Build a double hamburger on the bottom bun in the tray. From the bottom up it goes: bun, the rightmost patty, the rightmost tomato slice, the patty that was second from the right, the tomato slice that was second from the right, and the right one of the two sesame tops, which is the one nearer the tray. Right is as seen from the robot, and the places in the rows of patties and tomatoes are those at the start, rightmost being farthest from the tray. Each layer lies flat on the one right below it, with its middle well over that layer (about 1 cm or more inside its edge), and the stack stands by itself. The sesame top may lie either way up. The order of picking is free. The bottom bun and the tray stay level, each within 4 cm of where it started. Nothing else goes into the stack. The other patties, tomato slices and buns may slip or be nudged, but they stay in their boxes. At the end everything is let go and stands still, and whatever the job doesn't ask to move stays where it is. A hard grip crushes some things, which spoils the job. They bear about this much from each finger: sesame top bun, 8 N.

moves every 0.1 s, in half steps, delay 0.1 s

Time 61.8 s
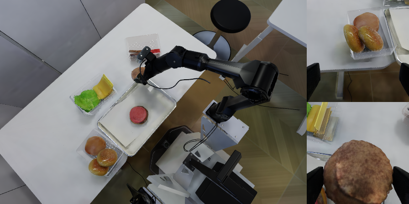C576 R490657316438578509545526585087 L473650193439561551568506573100

R477506342537450528500
R477512348533450526500
R478518355530452523500
R483536381524462513500
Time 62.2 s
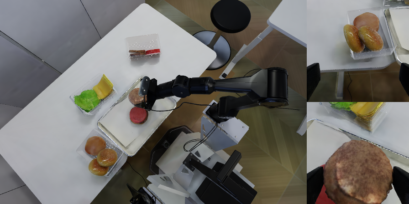C576 R488660290427568503514511598087 L473650193439561551568506573100

R490554402518470505500
R493560443510482502500
R495558474506492500500
R493542493
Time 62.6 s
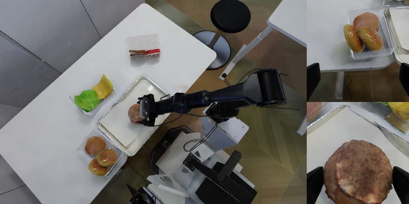C576 R487667275426567497497502600087 L473650193439561551568506573100

R492532497
R494522494
R494518494
R494512494
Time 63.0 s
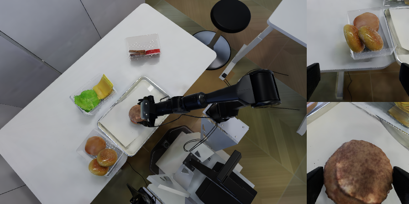C576 R487672275425567497498502600087 L473650193439561551568506573100

R496510496
R496508496
R496506496
R496506496
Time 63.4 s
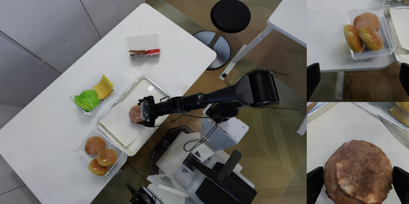C576 R487673275425566497497501600087 L473650193439561551568506573100

R496506496
R496504496
R497502497
hold
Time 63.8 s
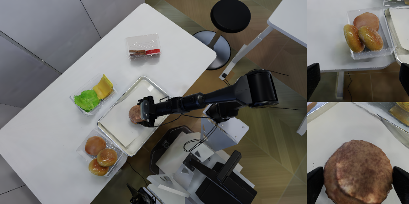C576 R486673275425566497497501600087 L473650193439561551568506573100

hold
hold
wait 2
R500500500500500500514
R500500500500500500514
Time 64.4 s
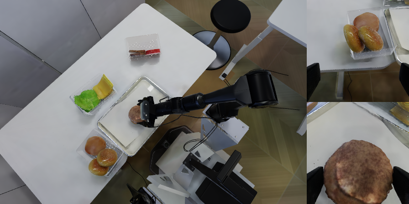C576 R486673275425566497497501600089 L473650193439561551568506573100

R506484500500500500508
R510468502
R519444523497508503500
R526426542491516505500
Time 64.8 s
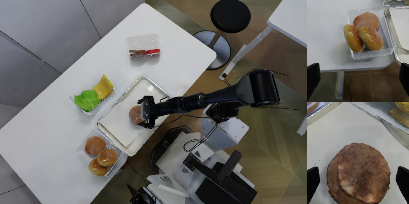C576 R487671275425566497497502600099 L473650193439561551568506573100

R537438594485536495500
R546460638481554483500
R552478663474566472500
R556482667470572468500
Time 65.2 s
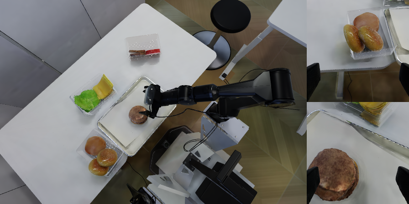C576 R493663290428569508519509598099 L473650193439561551568506573100

R554484667468578464500
R551488667470580462500
R545500667470582460500
R542506667470582460500
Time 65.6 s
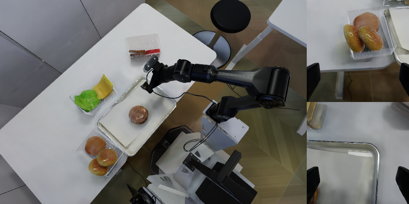C576 R500660318449583523561516577099 L473650193439561551568506573100

R535510665473580462495
R530510662477578467495
R526510644484566474490
R524508621491554481490
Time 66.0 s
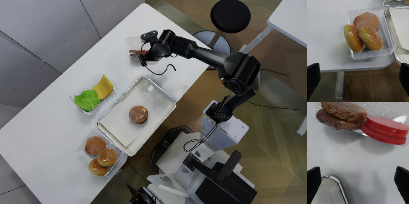C576 R502662346478594527591510541093 L473650193439561551568506573100

R522504593493540487494
R518500571496532490500
R516498540497520494500
R515496519499510496500
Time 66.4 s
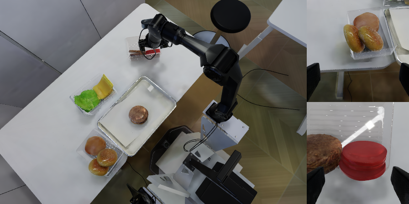C576 R504664361490596528598505519086 L473650193439561551568506573100

R513494507
R513492505
R513492505
R513492505
